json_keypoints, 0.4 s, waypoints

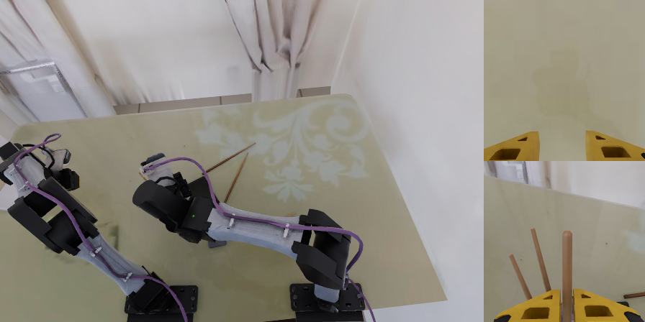R 267 206 242, 81 42 -41, 45 -89 -1, 3. L 334 551 76, 32 2 -95, 11 -99 1, 24. Camera -93 -16 915, 51 2 -86, -1 -100 -2
{"right": {"points": [170.0, 155.9, 291.2, 262.0, 216.0, 241.6, 272.5, 195.4, 241.5]}, "left": {"points": [295.7, 547.6, 189.5, 336.4, 528.5, 76.0, 331.4, 572.5, 75.5]}}

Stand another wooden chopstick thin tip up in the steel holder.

{"right": {"points": [166.4, 155.4, 271.2, 259.3, 214.1, 222.0, 268.3, 196.3, 221.9]}, "left": {"points": [295.7, 547.6, 189.5, 336.4, 527.9, 76.1, 331.3, 573.1, 75.5]}}
